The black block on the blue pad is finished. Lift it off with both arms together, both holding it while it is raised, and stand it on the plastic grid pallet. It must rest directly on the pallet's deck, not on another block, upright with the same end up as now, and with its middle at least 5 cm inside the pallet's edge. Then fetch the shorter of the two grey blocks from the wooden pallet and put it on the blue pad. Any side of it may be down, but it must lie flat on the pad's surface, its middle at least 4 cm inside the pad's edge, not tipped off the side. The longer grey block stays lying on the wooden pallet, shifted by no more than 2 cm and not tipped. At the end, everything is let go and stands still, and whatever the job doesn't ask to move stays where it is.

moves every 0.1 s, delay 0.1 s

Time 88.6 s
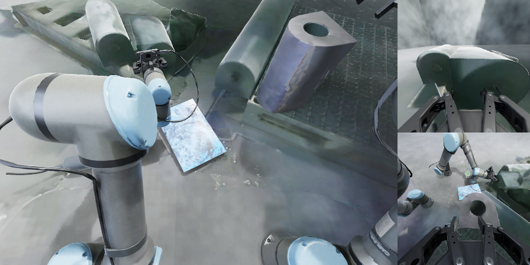C561 R599555364444581483467497594058 L444638423469529591595503531061

L499487503
L499487503
L499489502
L499489501
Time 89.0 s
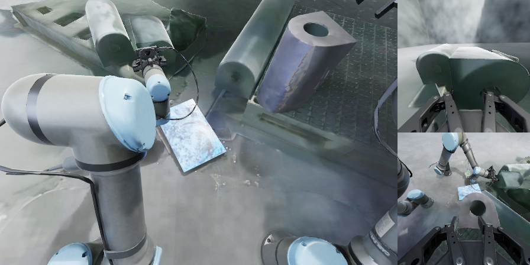C561 R599555364444581483467497594058 L444636423469530590595503531061

L499490501
L499490501
L499490501
L499490501
L499490501
L499490501
L499490501
L500491500
L500491500
L500490500
L500490500
L500490499
L500491499
L500490499
L500490499
L500490499
L500490498
L500489498
L501489498
L501489499
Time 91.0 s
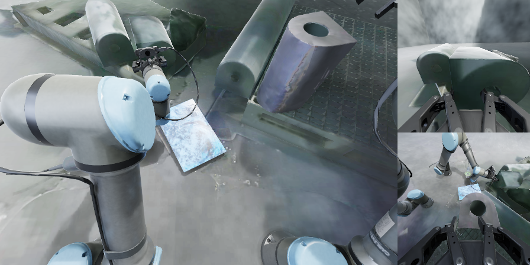C561 R599555364444581483467497594058 L444637422469531590595503531061

L500500500500500500490
L500500500500500500490
L500504502
L501500497
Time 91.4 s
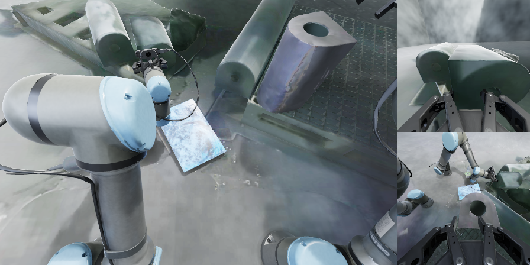C561 R599555364444581483467497594058 L444639422469532590595504531062

L499496503
L500496498
L498496503
L496495507
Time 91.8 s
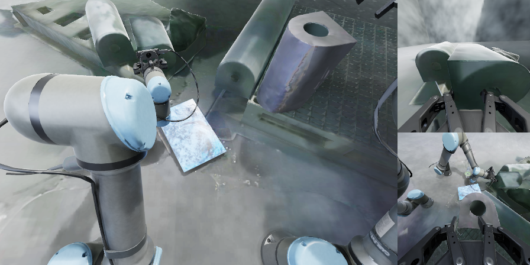C561 R599555364444581483467497594058 L444639422469532590595504531062

L495496512
L496496506
L495495512
L493495518
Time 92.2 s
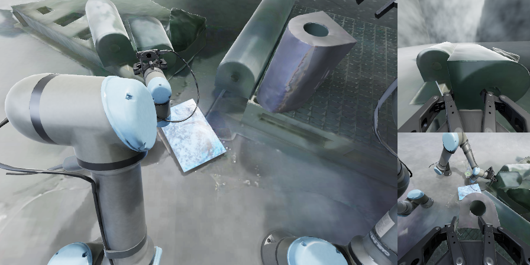C561 R599555364444581483467497594058 L444639422469531590595503532062

L496495513
L495494517
L495494515
L496494518
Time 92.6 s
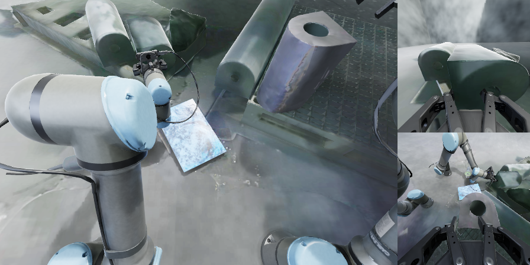C561 R599555364444581483467497594058 L444640421468531590594503533062

L497495516
L496494520
L497495516
L497495522
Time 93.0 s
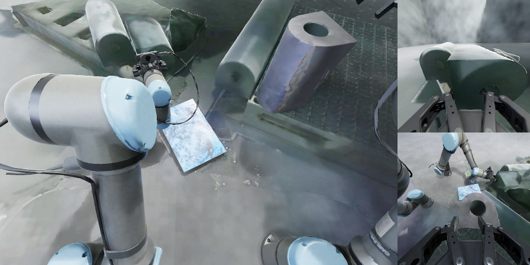C561 R599555364444581483467497594058 L444639420468530590594502533061

L496495523498502501490
L497495525497502501490
L498495522498502500490
L496495525497502501490
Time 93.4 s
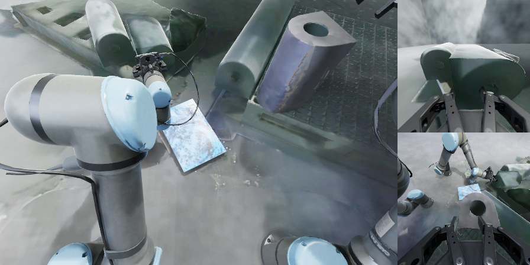C561 R599555364444581483467497594058 L443639421468530590594503533061

L498496518498502500490
L497495521498502500490
L496496523497502500460
L497496524497502500460
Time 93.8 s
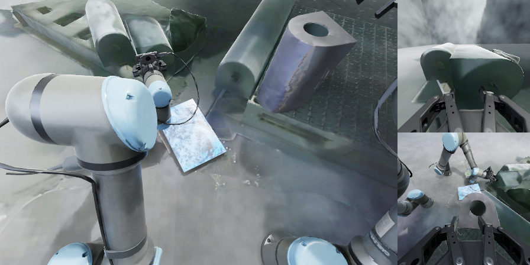C561 R599555364444581483467497594058 L443639419467529590594502534060

L497496524497503500460
L498496522497503500490
L496496518
L497496515
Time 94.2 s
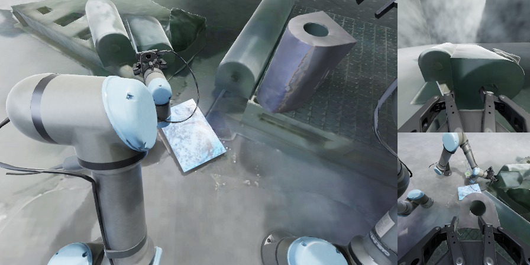C561 R599555364444581483467497594058 L443639421468530590594503533060

L498496517
L496496520
L497496515
L496495520498503500490
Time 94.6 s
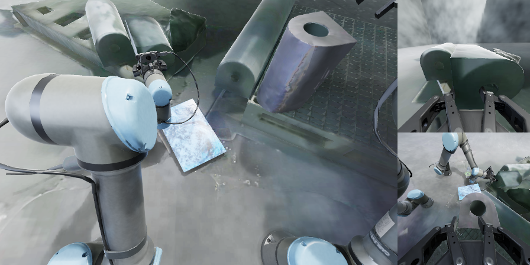C561 R599555364444581483467497594058 L443639420467530589594504533061

L497496518499503499490
L498496504
L499495508
L500495509
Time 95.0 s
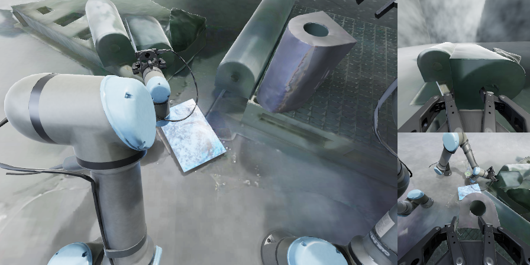C561 R599555364444581483467497594058 L443639423468531589594504533061

L500496508
L499495505
L500495505
L500496504
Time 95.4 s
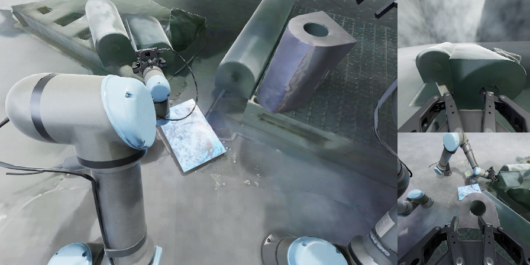C561 R599555364444581483467497594058 L443639424469532590595504532061

L500495504
L501495504
L501495504
L501496504
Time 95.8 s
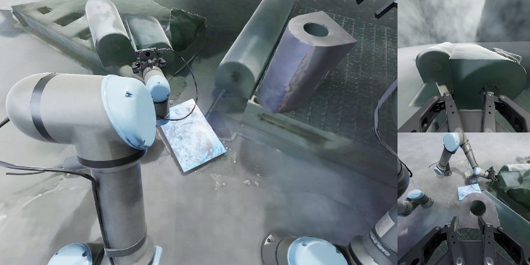C561 R599555364444581483467497594058 L443639424469532590595504531061

L501496502
L501495503500500500516
L500500500500500500516
L500500500500500500516
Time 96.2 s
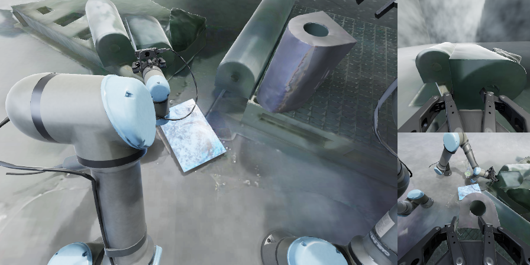C561 R599555364444581483467497594058 L443640423469531590595504532066

L500498502500500500511
hold
hold
hold
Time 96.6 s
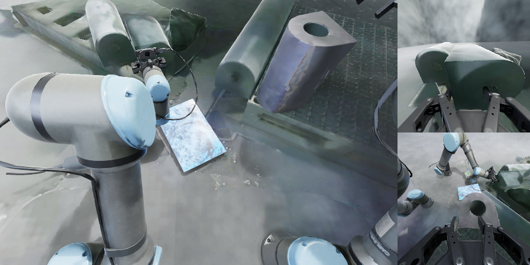C561 R599555364444581483467497594058 L443639424469531590595504532077

hold
R499500501
R497501504499501499500
R492502507499502497500
R487504511499504495500
R481505514500505494500
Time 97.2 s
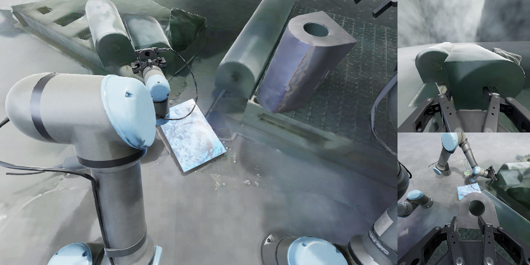C561 R597556366445582483469499595058 L443639424469531590595504532077

R477503516500507494500
R472504518501508494500
R468505520501510493500
R464506520502511493500
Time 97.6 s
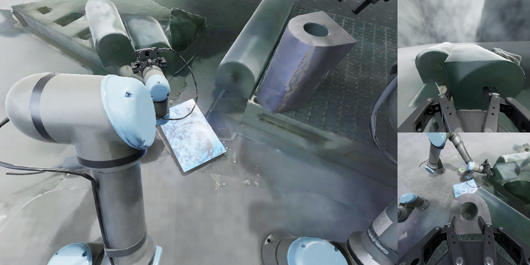C561 R588558373451586489479501598058 L443639424469531590595504532077

R460505520502513493500
R457506519502514494500
R453505518503515495500
R450506516504516496500
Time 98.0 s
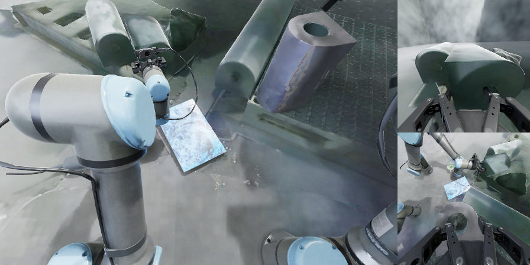C561 R574560381457590498496500600058 L443639424469531590595504532077

R447505513504516497500
R445505510504517499500
R445505507504517501500
R445505503505518503500
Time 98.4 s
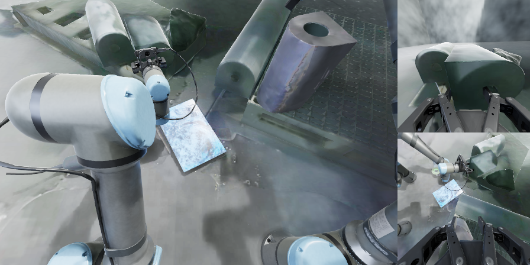C561 R555562387460591512517495598058 L443639424469531590595504532077

R445503499505518504500
R446503496504518505500
R449502493504517507500
R452502490503515508500
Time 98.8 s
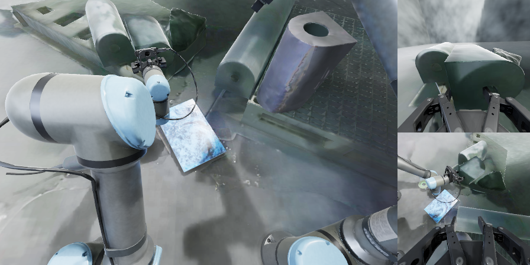C561 R536564387459587526539491592058 L443639424469531590595504532077

R454502487503514509500
R458501486502513510500
R462502485502513510500
R468501485501511510500
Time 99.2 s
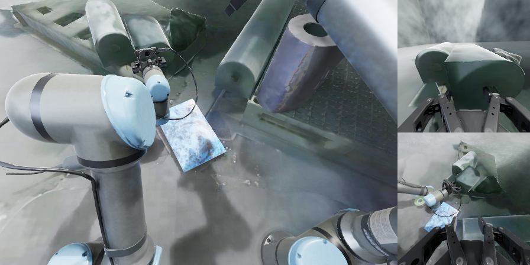C561 R520565383454581537555493583058 L443639424469531590595504532077

R472501484501510509500
R477500486500508508500
R481500488500506507500
R486499491500504505500
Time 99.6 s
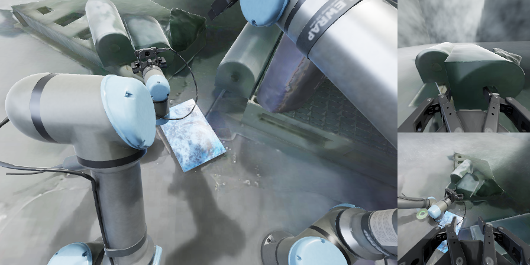C561 R511565379451576542564499577058 L443639424469531590595504532077

R492500494500503503500
R496499497
hold
hold
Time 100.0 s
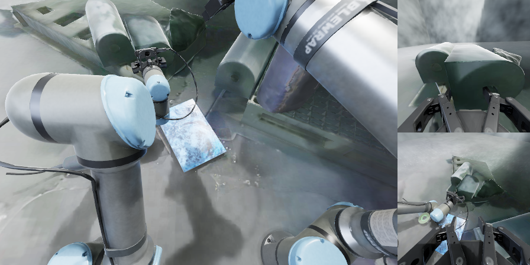C561 R509565377450575544566500575058 L443639424469531590595504532077

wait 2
L499500500501499500506
L498500501502499500506
L498499501504498500505
L499501502504498500500
